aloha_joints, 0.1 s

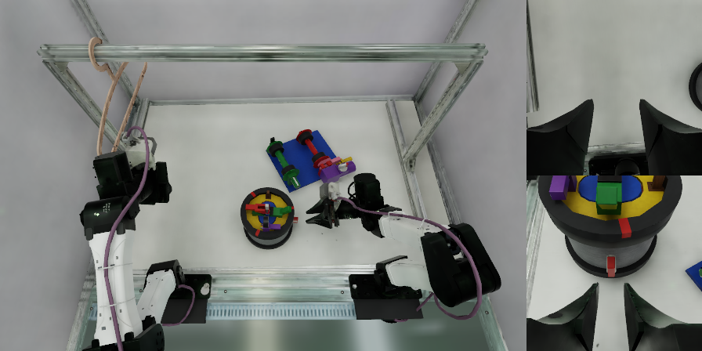R joints 17 72 18 16 -64 -35, 196 -95 98, 7 96 -26, 100 -8 0, 28. L joints 10 46 65 -60 11 8, 218 312 273, 75 -6 -66, -8 -100 1, 48. Camera -167 16 969, 51 3 -86, -1 -100 -4
[0.177, 0.805, 1.142, -1.053, 0.200, 0.145, 0.53, 0.294, 1.252, 0.319, 0.279, -1.109, -0.603, 0.31]

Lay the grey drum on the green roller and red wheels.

[0.174, 0.821, 1.150, -1.065, 0.203, 0.152, 0.54, 0.291, 1.249, 0.322, 0.271, -1.114, -0.608, 0.31]
